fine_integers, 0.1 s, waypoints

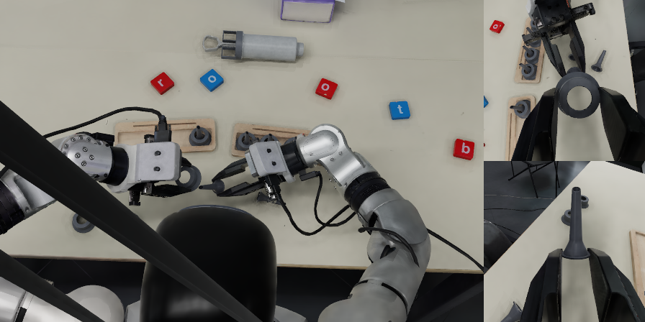R 262 24 88, -33 89 -30, 90 39 19, 21. L 241 74 165, 17 -73 -67, -98 -3 -22, 32. Camera -77 -31 955, 40 3 -91, 7 -100 0
26225,2428,8763,-9766,-17429,-9499,2051,24145,7380,16457,17457,-18545,9873,3161

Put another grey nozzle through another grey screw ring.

26206,3129,9334,-9856,-15694,-10122,1008,24168,6490,16151,17195,-18041,10601,1980
